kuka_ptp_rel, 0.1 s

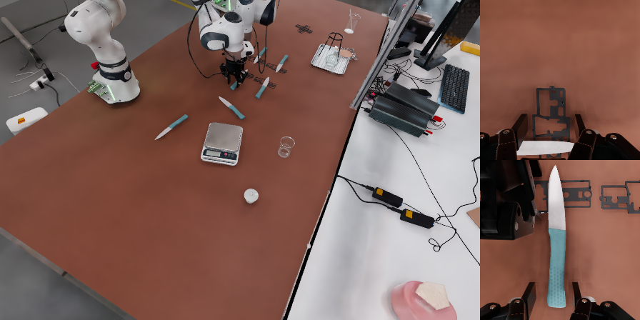R joints 10 25 25 -137 -2 164 -56, 399 -193 26, -2 17 -98, 100 3 -1, 47. L joints -32 54 -34 -89 36 134 100, 366 -68 10, 0 -3 -100, -2 100 -3, 59. Camera 866 -1163 848, -21 55 -81, 88 46 8

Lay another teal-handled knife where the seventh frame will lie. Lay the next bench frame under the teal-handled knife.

R: PTP_REL {A1 -1.25, A2 -2.24, A3 1.05, A4 -1.02, A5 1.10, A6 -1.33, A7 -0.80}
R: GRIP(45.9)
L: PTP_REL {A1 1.15, A2 -1.88, A3 -0.31, A4 -2.02, A5 -0.63, A6 0.25, A7 -1.88}
L: GRIP(66.4)
